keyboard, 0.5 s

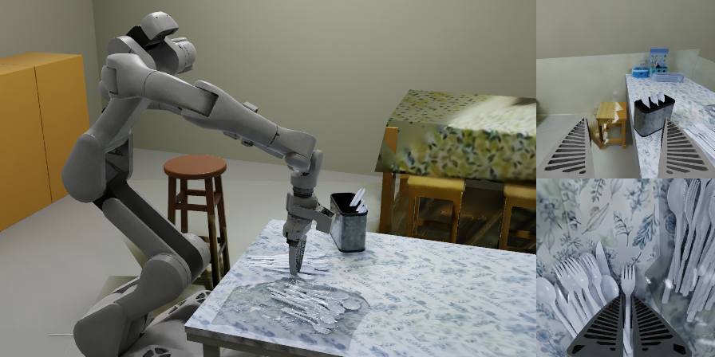R 78 854 1581, -7 100 4, -41 1 -91, 12. L 64 632 2017, 88 32 -34, -36 -1 -93, 119. Camera 873, 0 34 94, 100 0 0

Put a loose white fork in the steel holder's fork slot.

-
